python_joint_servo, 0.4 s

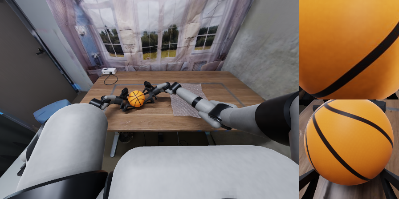R joints -32 12 -36 -73 4 4 -72, 539 100 56, -19 84 -50, 97 23 1, 89. L joints -4 49 -8 -100 20 3 -69, 519 178 27, 19 -86 -48, -98 -22 1, 89. Torso joints 657. Base. Camera 66 60 523, 70 -1 -71, -1 -100 0
right.servo_j([-0.555, 0.214, -0.629, -1.276, 0.066, 0.064, -1.255])
right.gripper.move(0.089)
left.servo_j([-0.069, 0.861, -0.135, -1.741, 0.343, 0.047, -1.206])
left.gripper.move(0.089)
torso.move(0.657)
base.move(0.000, 0.000, 0.000)

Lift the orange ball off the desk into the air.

right.servo_j([-0.607, 0.277, -0.646, -1.410, 0.134, 0.190, -1.250])
left.servo_j([-0.046, 0.863, -0.080, -1.762, 0.472, 0.027, -1.227])
